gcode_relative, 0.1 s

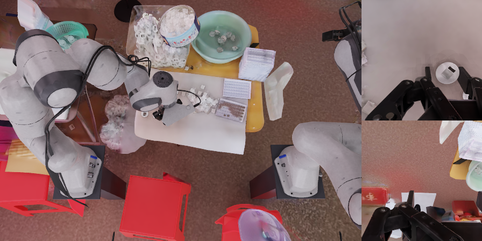R 352 -524 396, 48 2 -88, -3 100 1, 87. L 213 86 20, -1 -1 -100, -51 86 0, 43. Camera -265 11 1217, 36 2 -93, 0 -100 -2

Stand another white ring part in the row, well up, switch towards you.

T2 G91 G1 X8.3 Y3.0 Z8.6 A0.4 B-0.6 C2.3 S43.0
